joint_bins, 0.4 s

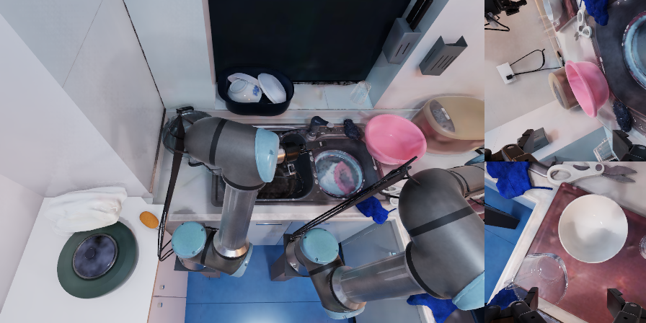R joints -158 -105 -97 -72 90 -278, 83 -774 106, -3 7 -100, 49 -87 -8, 81. L joints -105 -115 -137 56 37 -52, 375 -249 178, 34 -92 -17, 33 29 -90, 88. Camera -168 42 1004, 48 1 -87, 4 -100 1

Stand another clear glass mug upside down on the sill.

128 128 123 133 128 128 119 128 128 128 128 128 128 255
